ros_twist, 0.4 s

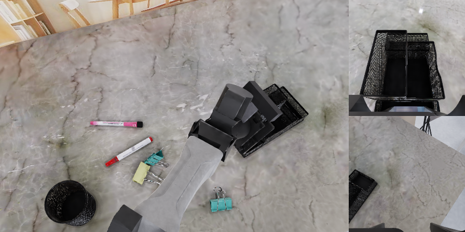R 190 -416 199, 50 -51 -70, -71 -70 0, 74. L 383 -254 36, 22 -74 -64, -96 -28 0, 47. Camera 147 1 742, 42 -12 -90, -27 -96 0

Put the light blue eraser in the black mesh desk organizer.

right_twist: {linear: {x: 0.000, y: 0.000, z: -0.001}, angular: {x: 0.00, y: 0.00, z: -0.01}}
right_gripper: {position: 0.074}
left_twist: {linear: {x: 0.002, y: 0.000, z: 0.038}, angular: {x: -0.03, y: -0.02, z: 0.00}}
left_gripper: {position: 0.059}
